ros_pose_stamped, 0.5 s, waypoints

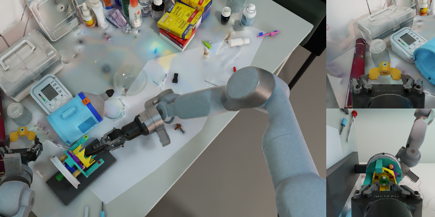R 493 34 120, 12 99 0, 2 0 100, 21. L 677 172 64, 74 -27 -62, -47 -87 -18, 78. Camera 126 24 1280, 28 -21 -94, -59 -81 0
right_pose: {position: {x: 0.4929, y: 0.0343, z: 0.1201}, orientation: {x: 0.053, y: 0.707, z: 0.705, w: 0.035}}
right_gripper: {position: 0.0215}
left_pose: {position: {x: 0.6767, y: 0.1718, z: 0.0637}, orientation: {x: 0.862, y: -0.258, z: 0.435, w: 0.026}}
left_gripper: {position: 0.0776}

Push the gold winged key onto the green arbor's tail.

right_gripper: {position: 0.0137}
left_pose: {position: {x: 0.6008, y: 0.1947, z: 0.0904}, orientation: {x: 0.717, y: -0.428, z: 0.538, w: -0.110}}
left_gripper: {position: 0.0372}
